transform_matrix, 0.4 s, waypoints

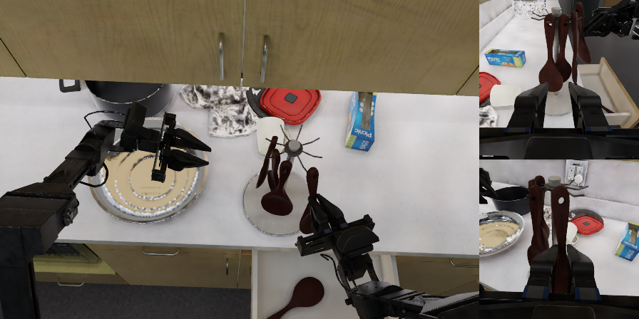R 385 -156 239, 92 34 -19, 35 -94 3, 11. L 474 81 244, -5 -98 -20, -100 5 1, 29. Camera 59 4 1021, 47 0 -88, 4 -100 2
right matrix: 0.169 0.349 0.922 0.385 0.096 -0.937 0.337 -0.156 0.981 0.032 -0.192 0.239; gripper: 0.011
left matrix: 0.004 -0.999 -0.047 0.474 -0.203 0.046 -0.978 0.081 0.979 0.014 -0.203 0.244; gripper: 0.029

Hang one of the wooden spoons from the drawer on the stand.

right matrix: 0.167 0.356 0.919 0.384 0.099 -0.934 0.344 -0.152 0.981 0.034 -0.191 0.239; gripper: 0.000
left matrix: 0.008 -0.999 -0.048 0.474 -0.203 0.045 -0.978 0.080 0.979 0.018 -0.203 0.243; gripper: 0.030
